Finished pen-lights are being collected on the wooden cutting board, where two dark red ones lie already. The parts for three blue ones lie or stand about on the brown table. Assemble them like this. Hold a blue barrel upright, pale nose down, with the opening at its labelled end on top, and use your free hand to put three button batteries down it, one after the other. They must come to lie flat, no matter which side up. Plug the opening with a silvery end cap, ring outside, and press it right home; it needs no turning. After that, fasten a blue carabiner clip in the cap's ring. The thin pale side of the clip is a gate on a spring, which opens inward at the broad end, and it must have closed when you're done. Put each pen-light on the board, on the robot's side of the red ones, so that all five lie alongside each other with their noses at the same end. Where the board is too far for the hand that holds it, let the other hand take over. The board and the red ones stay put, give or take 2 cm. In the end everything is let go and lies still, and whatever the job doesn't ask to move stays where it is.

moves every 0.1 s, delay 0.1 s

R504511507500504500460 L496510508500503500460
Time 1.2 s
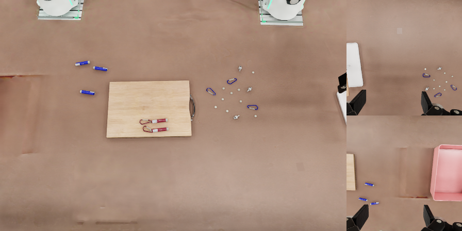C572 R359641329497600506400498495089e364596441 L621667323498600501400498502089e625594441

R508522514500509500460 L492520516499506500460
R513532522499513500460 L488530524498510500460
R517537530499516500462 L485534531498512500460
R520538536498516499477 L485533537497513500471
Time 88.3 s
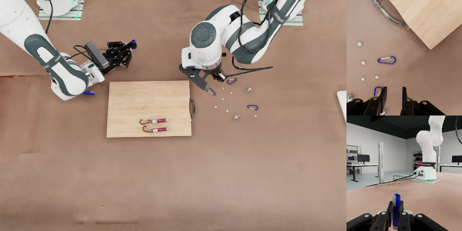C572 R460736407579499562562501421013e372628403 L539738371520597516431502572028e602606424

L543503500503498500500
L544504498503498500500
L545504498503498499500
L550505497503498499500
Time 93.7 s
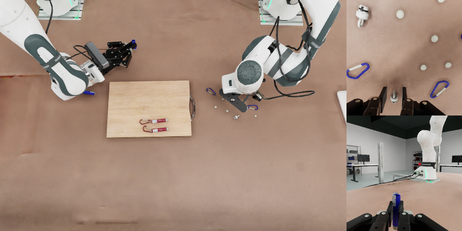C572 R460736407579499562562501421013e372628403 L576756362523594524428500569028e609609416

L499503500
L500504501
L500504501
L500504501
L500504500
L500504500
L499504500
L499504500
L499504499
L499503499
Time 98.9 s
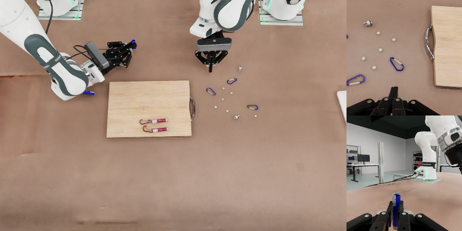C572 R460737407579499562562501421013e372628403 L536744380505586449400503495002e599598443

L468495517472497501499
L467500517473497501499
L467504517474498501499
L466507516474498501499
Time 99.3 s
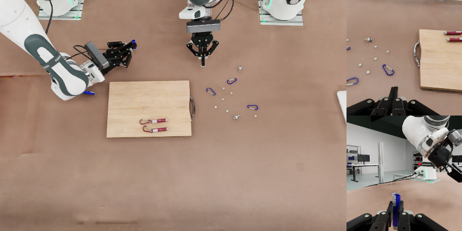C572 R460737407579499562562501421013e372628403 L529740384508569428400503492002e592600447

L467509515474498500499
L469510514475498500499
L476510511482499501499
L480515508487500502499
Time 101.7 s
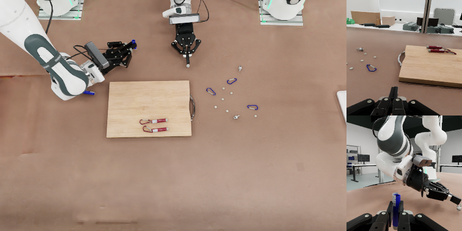C572 R460737407579499562562501421013e372628403 L515749391511534407401500489002e565620449

L502499500
L502499500
L502499500
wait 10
L500501500
L500503500
L500505500
L500506501
L500507501
L500508500
L499508500
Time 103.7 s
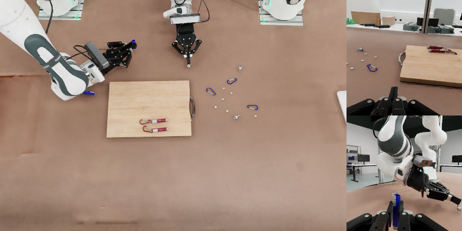C572 R460737407579499562562501421013e372628403 L515749391510534406401500489002e565620449

L499509500
L499509500
L499510500
L499510500
L499510500
L499510500
L499510500
L499509500
L498508500
L497505500
L496503499
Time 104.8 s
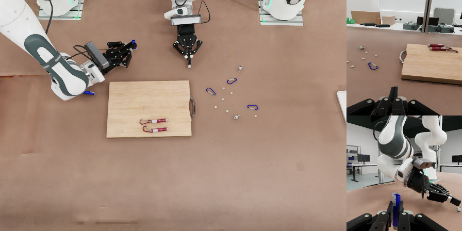C572 R460737407579499562562501421013e372628403 L516751391510534406401500489002e564621449

L496503500
L498503500
L499503500
L500503501
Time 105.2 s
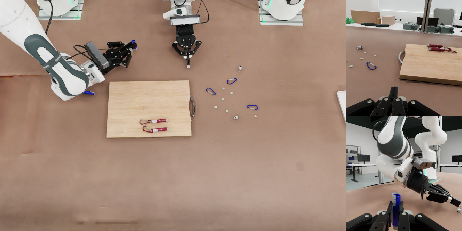C572 R460737407579499562562501421013e372628403 L515751391510534406401499489002e564622449

L501503501
L501503501
L501501502
L501499503
L501499503501500499532
L501499503501500499532
L501499503501500499532
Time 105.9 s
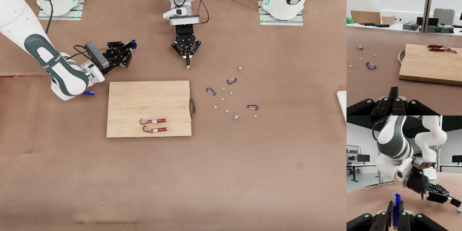C572 R460737407579499562562501421013e372628403 L515751391510534406401499489009e564622449

L501498502500500499518
L500496502
L499496502
L500495502
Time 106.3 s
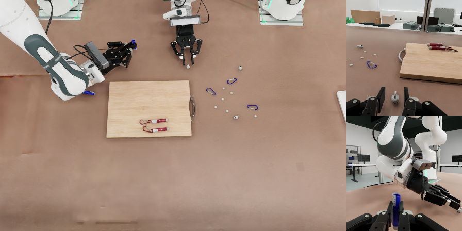C572 R460737407579499562562501421013e372628403 L515752391510534406401500489034e563622449

L500496501
L501496501
L502496500
L502496500
L502496500
L502496500
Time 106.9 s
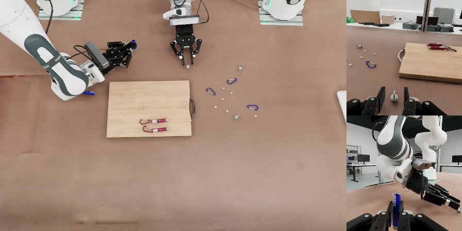C572 R460737407579499562562501421013e372628403 L515752391510534407401500489034e564622449

L502496500
L502493501505499500500
L501490501510499501500
L501489501518500502500
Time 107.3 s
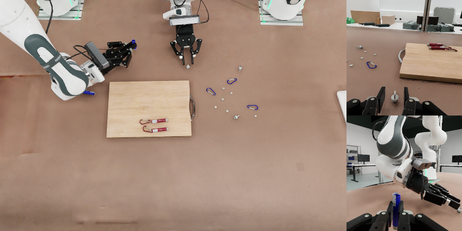C572 R460737407579499562562501421013e372628403 L515752392511535407401501489034e565621448

L502488500524500504500
L507490498528500504500
L510492498529500504500
L511496500529500504500
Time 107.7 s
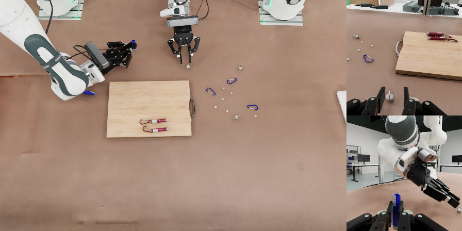C572 R460737407579499562562501421013e372628403 L512750392510552415401501489034e571615446

L511499503528500504500
L509502505528500504500
L508504506528500504500
L507504505528500504500
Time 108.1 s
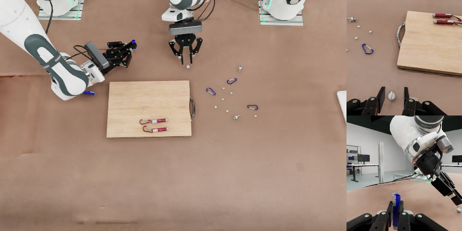C572 R460737407579499562562501421013e372628403 L513748391508574434401501488034e582607442

L507504505527500504500
L506503504527500504500
L506503505527500505500
L505502505527500505500
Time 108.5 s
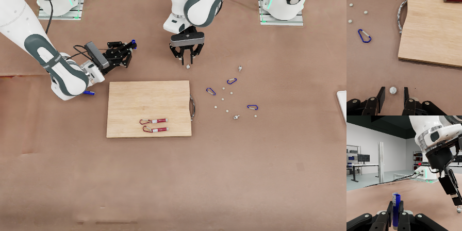C572 R460737407579499562562501421013e372628403 L514749392506592462401502488034e589605436

L505502504527500505500
L504505503519500504491
L502509502512500503491
L499514504506499502492
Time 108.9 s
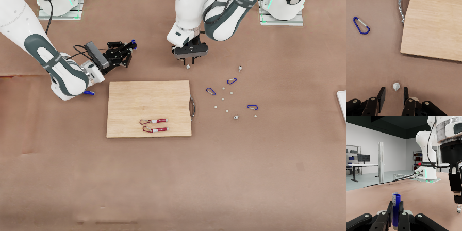C572 R460737407579499562562501421013e372628403 L515749392503599484401501489033e594605431

L497518507505499501500
L496518507504499501500
L496517505503499502500
L495514502502499502500
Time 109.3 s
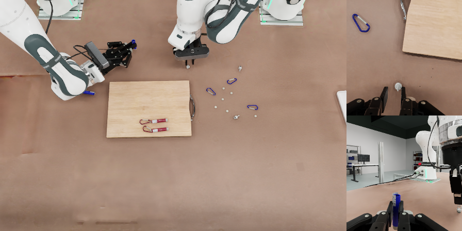C572 R460737407579499562562501421013e372628403 L516750392503599487401502490025e595606430

L496511501
L497509500
L497509499
L497509499
L498508499
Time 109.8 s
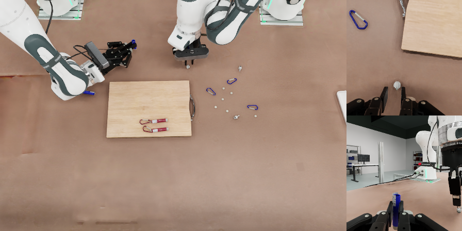C572 R460737407579499562562501421013e372628403 L515752393502599489401501490025e594606429

L498507498
L499504497
L499501496
L499499496
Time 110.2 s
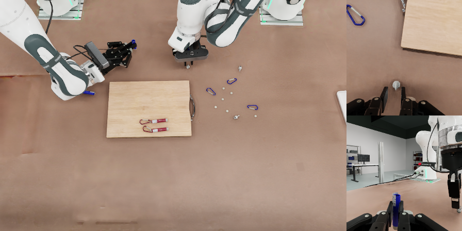C572 R460737407579499562562501421013e372628403 L515754394501600490401500489025e594607427

L499498498
hold
hold
hold
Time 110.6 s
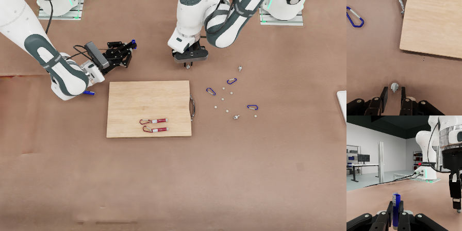C572 R460737407579499562562501421013e372628403 L515754393501599490401500489025e594608427

hold
L501500500500498500500
L502500500500495500500
L502500499500495499500
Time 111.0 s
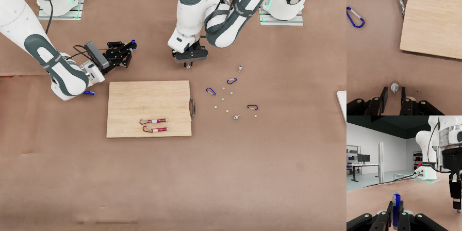C572 R460737407579499562562501421013e372628403 L515754393501599489401500488025e594608427

L502500499500496499500
L502500499
hold
hold
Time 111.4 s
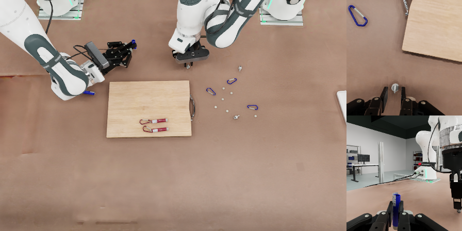C572 R460737407579499562562501421013e372628403 L515754392501599489401499484025e594608427

hold
L501500500500499499475
L500500501500499499475
L500500501501500500477
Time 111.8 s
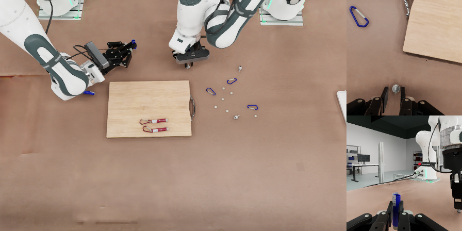C572 R460737407579499562562501421013e372628403 L515754392502599489401500483024e594608427

L500499501501500500494
hold
hold
hold
hold
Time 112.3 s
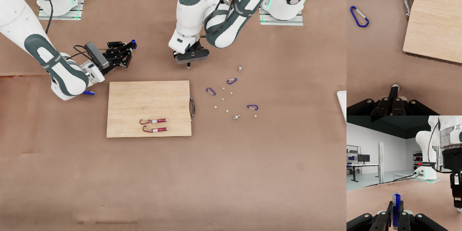C572 R460737407579499562562501421013e372628403 L515754392502599489401500483002e594608427

hold
hold
hold
L500487500
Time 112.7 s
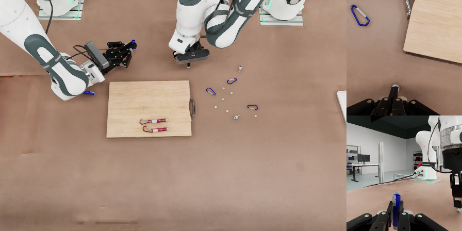C572 R460737407579499562562501421013e372628403 L515754392502599490402500482002e594608427

L500474500
L499463500500507500498
L500454500499514500498
L495452503499520500498
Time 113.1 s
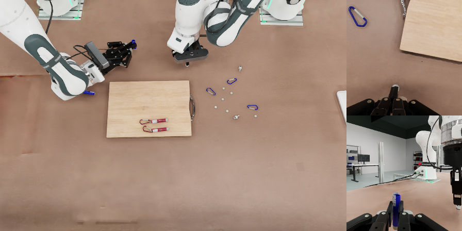C572 R460737407579499562562501421013e372628403 L514751392501600492401500484002e594607428

L489454505499523500498
L480460508500525499498
L473466510500526499498
L467470510501526499498
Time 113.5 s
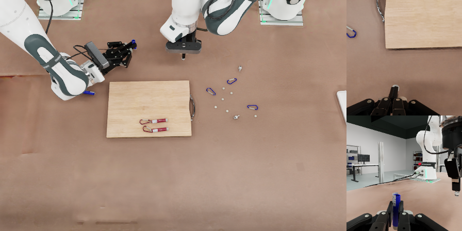C572 R460737407579499562562501421013e372628403 L509738394499600493400500509002e598603433

L464472510501526500498
L462473510502526500498
L460476510502526500498
L458478510503526499498
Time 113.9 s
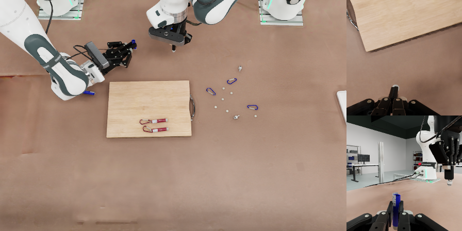C572 R460737407579499562562501421013e372628403 L499728397498600493407501536002e597603434

L456480510503526499498
L454482510503526499498
L453484510503526499498
L452489509502526499498
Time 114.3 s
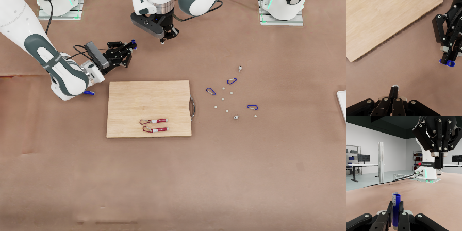C572 R460737407579499562562501421013e372628403 L488721401498600496420500560002e594605432

L451493507502526499498
L449499505501526499498
L450504504500524499498
L460506501499518499498
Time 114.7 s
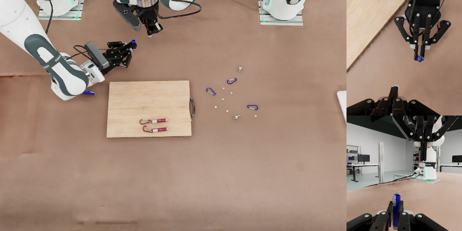C572 R460737407579499562562501421013e372628403 L477717405498600500436499577002e588610429

L465508499499516499498
L470508497499514499498
L472506495498513500498
L475505495498511500498
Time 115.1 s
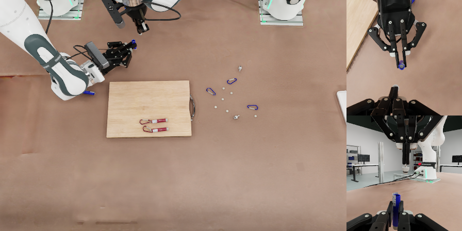C572 R460737407579499562562501421013e372628403 L467719409500600502453498588002e580618426

L480504494497508500498
L485506493497505500498
L489508491497503500498
L491510491496502500498
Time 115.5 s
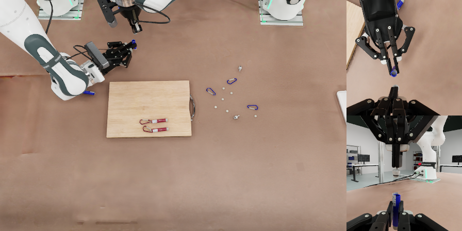C572 R460737407579499562562501421013e372628403 L463720410500600503460497592002e577622425

L492511490496501500498
L493511490496501500498
L493510490496501500498
L493507490496501501498
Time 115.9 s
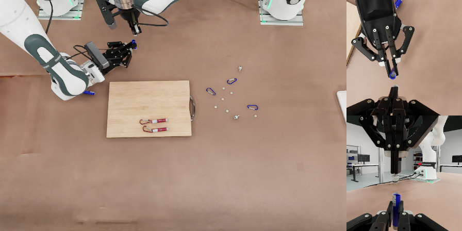C572 R460737407579499562562501421013e372628403 L462723410501600504461497592002e575623424

L493504490496500501498
L493502490496500501498
L492501490495500501498
L492501490495500501498
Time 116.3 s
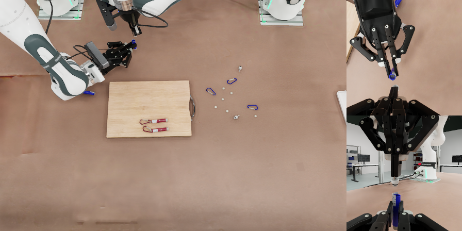C572 R460737407579499562562501421013e372628403 L462724410501600504462497592002e575624424

L493502493496500501498
L495502496
L497502498
L498501499
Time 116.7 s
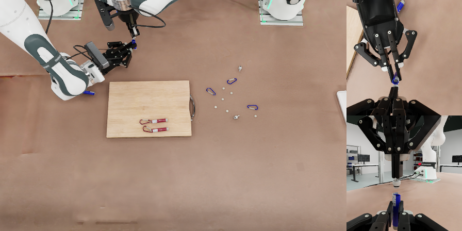C572 R460737407579499562562501421013e372628403 L461724408501600500463500593002e574625424

hold
hold
hold
hold
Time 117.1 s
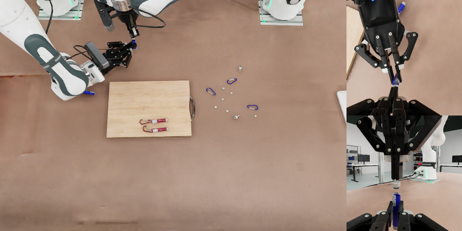C572 R460737407579499562562501421013e372628403 L460724407500600500462500592002e574625424

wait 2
L502502500
L503504500
L503506500
L503507500
L503508501
